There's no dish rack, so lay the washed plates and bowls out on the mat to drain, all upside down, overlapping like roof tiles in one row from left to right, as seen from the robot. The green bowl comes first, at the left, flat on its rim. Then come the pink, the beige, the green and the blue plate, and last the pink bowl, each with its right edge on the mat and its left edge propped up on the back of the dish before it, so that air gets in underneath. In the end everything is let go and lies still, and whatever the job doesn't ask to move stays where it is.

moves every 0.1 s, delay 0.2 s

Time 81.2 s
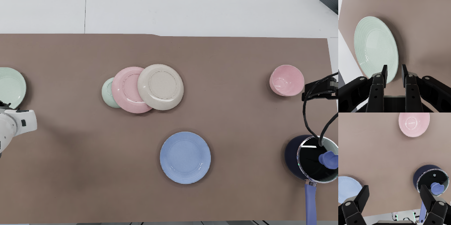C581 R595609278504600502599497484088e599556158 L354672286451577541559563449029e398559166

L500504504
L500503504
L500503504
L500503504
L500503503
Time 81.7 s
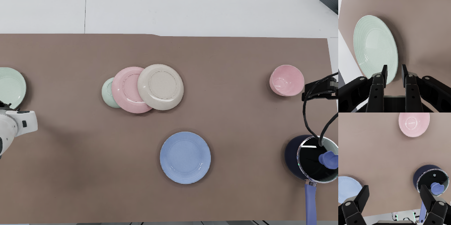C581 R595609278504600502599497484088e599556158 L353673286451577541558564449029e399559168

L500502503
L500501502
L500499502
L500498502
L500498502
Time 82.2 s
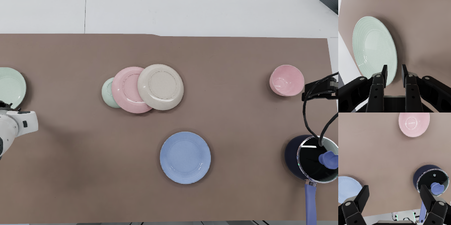C581 R595609278504600502599497484088e599556158 L353674287452577542558564449029e399560169

hold
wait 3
L499509501
L497518502
L491524508
L486527513
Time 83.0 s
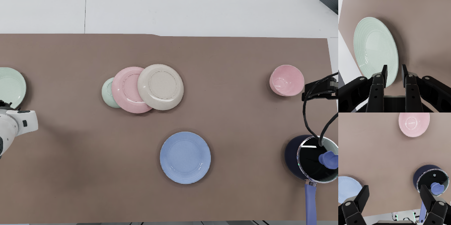C581 R595609278504600502599497484088e599556158 L353674287452577543558564450029e400560170

L483522516
L483518518
L488511515
L492506513
L495502509
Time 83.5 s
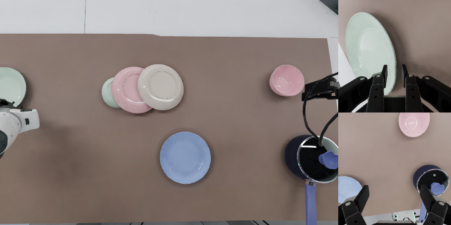C581 R595609278504600502599497484088e599556158 L348682291452577542557564449029e403565179

L497499506
L498498504
L499498503
L499498503
L500499502
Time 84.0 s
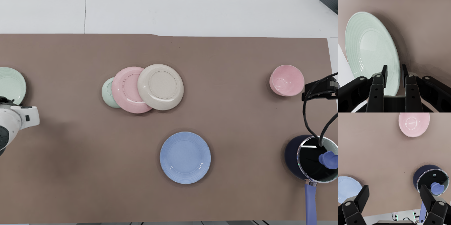C581 R595609278504600502599497484088e599556158 L346684293451576542557565450029e404567183

L500499502
hold
L500499501499501500472
L500500500500501500472
L500500500500501500473
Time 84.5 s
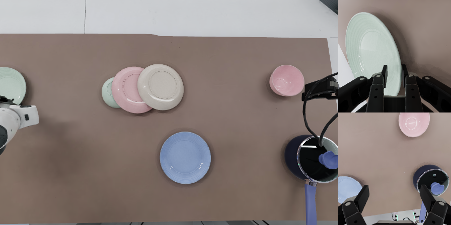C581 R595609278504600502599497484088e599556158 L346684294452577542558564450028e404567183

L499500500500500500487
L499499499500500500495
L499499499500500500495
L499499500500500500495
hold
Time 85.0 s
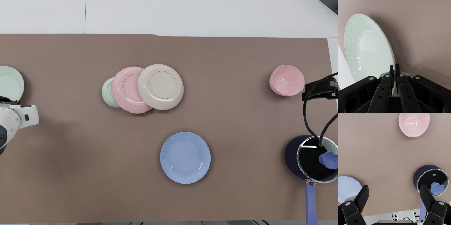C581 R595609278504600502599497484088e599556158 L346684294452577543558564449006e404567183

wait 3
L501494500
L501488500
L501476500499500499495
L501465498498500498495
L502448495495499495495
L503433492494499492495
L505433490493500490495
L506438488494501491495
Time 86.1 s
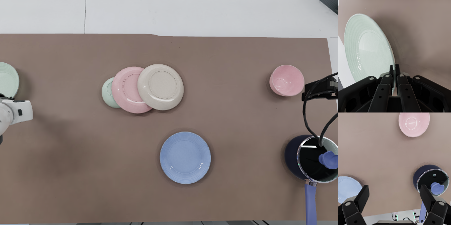C581 R595609278504600502599497484088e599556158 L345676296453578540559562448006e401565179

L506460487496501493495
L506480489497500496495
L506494491
L506500493
L506501494
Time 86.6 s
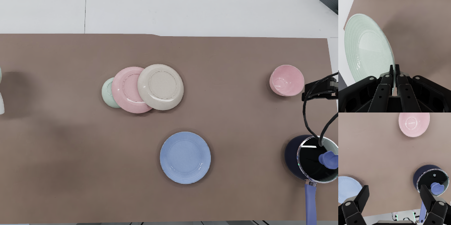C581 R595609278504600502599497484088e599556158 L344659295460584536563554445006e394559167

L504500494
L503499495
L502498495
L501497496
L501497497
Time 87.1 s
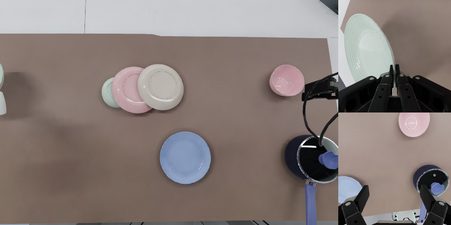C581 R595609278504600502599497484088e599556158 L346659294460585535563553444006e394559167

L501497497
L502499497
L502500498
L501501498
hold
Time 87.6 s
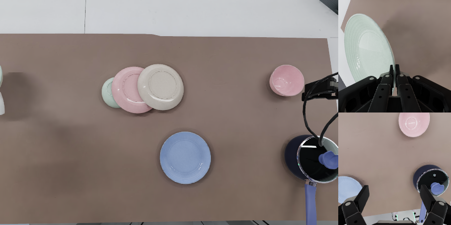C581 R595609278504600502599497484088e599556158 L346658294460585535564553444006e394559166

hold
hold
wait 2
L502492499498499498495
L504484497496498495495
L510471496493496491495
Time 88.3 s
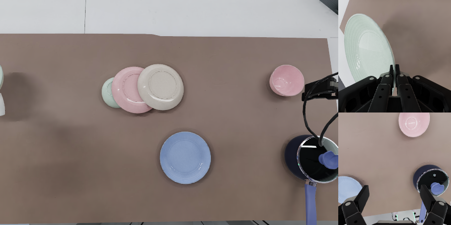C581 R595609278504600502599497484088e599556158 L346659293460585534564552444006e394559165

L514459496491494488495
L524450496488492485495
L531447497487491483495
L541448500487491482495
L547451504487491481495
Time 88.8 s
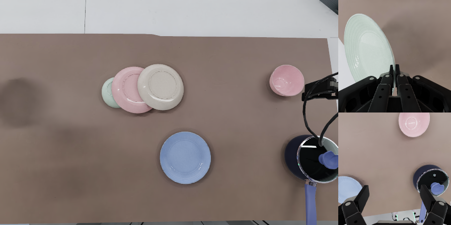C581 R595609278504600502599497484088e599556158 L352648289472594521575535444006e393557162

L554456507487491481495
L557461511487490481495
L551472517488491485495
L545482521490491488495
L541488522491490490495
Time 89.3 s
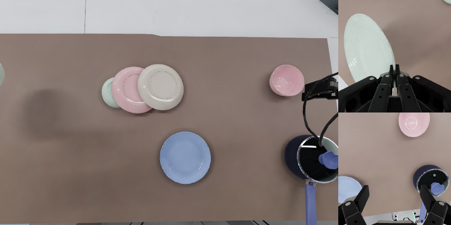C581 R595609278504600502599497484088e599556158 L373627284500600504585502448006e395558163

L529496521493491494495
L529496519493491494495
L533494518493491493495
L539492517492490491495
L530495517494492494495
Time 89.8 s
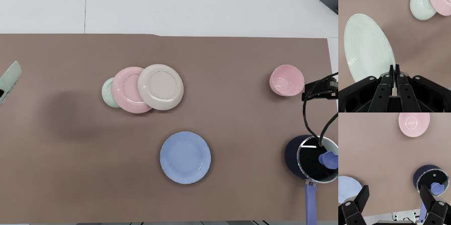C581 R595609278504600502599497484088e599556158 L389620286515599495587484453006e397561172

L532497519494492494495
L535498519493491493495
L542497519492491492495
L532500518494492494495
L533502519494492494495
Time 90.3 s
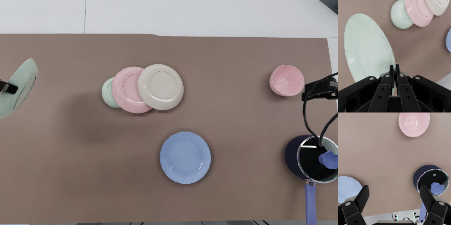C581 R595609278504600502599497484088e599556158 L403614287529595490586470459006e399563177

L537502518494491493495
L543500518493491492495
L533503517493492494495
L535504518493492494495
L537505519493492493495
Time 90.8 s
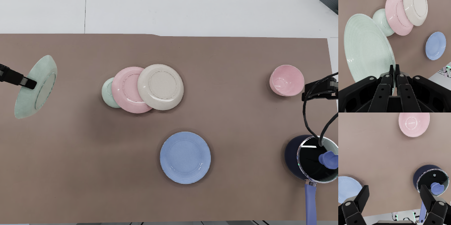C581 R595609278504600502599497484088e599556158 L418610288541590487584457465006e400566181

L543504519493491491495
L534506517494493494495
L536507518494493494495
L539507519494492493495
L545507521494491491495
